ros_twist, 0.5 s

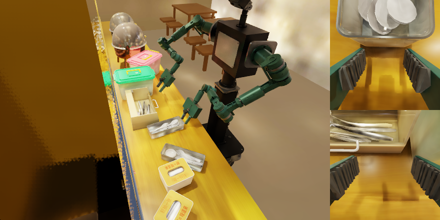R 438 -257 142, 61 -2 -79, -1 -100 1, 71. L 339 89 43, 47 6 -88, 13 -99 0, 53. Camera 802 1058 1012, -23 -74 -63, -95 30 0

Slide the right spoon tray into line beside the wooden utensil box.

right_twist: {linear: {x: 0.000, y: 0.000, z: 0.000}, angular: {x: 0.00, y: 0.00, z: 0.00}}
right_gripper: {position: 0.072}
left_twist: {linear: {x: 0.054, y: 0.010, z: 0.004}, angular: {x: 0.01, y: 0.00, z: -0.04}}
left_gripper: {position: 0.052}
